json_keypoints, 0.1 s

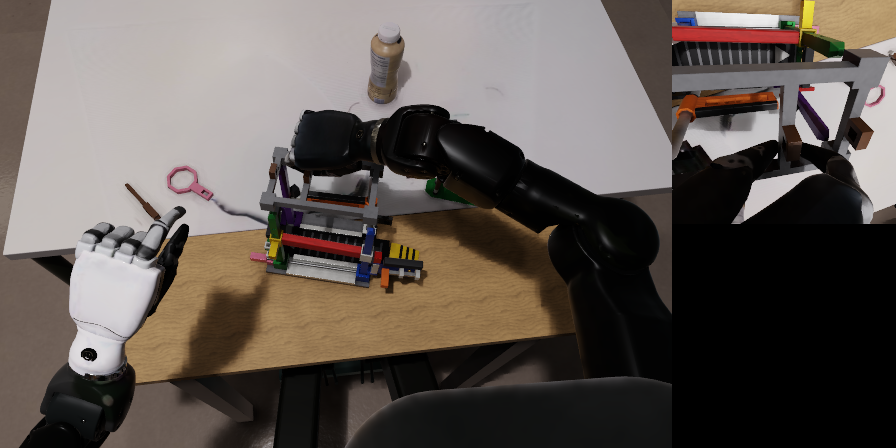R 531 72 220, 23 18 -96, 19 95 23, 8, tips -1 99 169, -1 132 176, -14 100 120, -32 100 120, -50 102 118. L 373 208 387, 83 -54 -17, 13 -10 99, 23, tips -1 101 164, -4 142 174, 7 102 116, 26 106 115, 44 111 111. Camera 117 64 872, 44 -3 -90, -8 -100 0
{"right": {"points": [502.8, 50.1, 334.8, 528.2, 58.7, 217.0, 533.5, 85.2, 223.3], "thumb": [-0.6, 98.7, 168.6], "index": [-0.9, 131.6, 176.5], "middle": [-14.3, 100.1, 119.8], "ring": [-32.0, 99.9, 119.6], "little": [-50.3, 102.4, 118.4]}, "left": {"points": [274.1, 272.8, 407.2, 376.2, 206.1, 408.5, 370.6, 210.5, 366.1], "thumb": [-1.2, 100.8, 163.6], "index": [-4.4, 142.0, 173.7], "middle": [7.3, 102.1, 116.0], "ring": [26.2, 106.3, 114.8], "little": [44.2, 110.9, 111.4]}}

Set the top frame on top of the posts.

{"right": {"points": [503.1, 50.0, 333.7, 529.0, 62.7, 216.8, 532.9, 81.8, 221.5], "thumb": [-0.6, 98.6, 168.6], "ring": [-32.0, 100.0, 119.4]}, "left": {"points": [279.5, 302.4, 399.5, 383.4, 238.0, 406.7, 373.5, 235.3, 358.8], "thumb": [-1.2, 101.6, 163.2], "index": [-4.2, 141.2, 173.5]}}
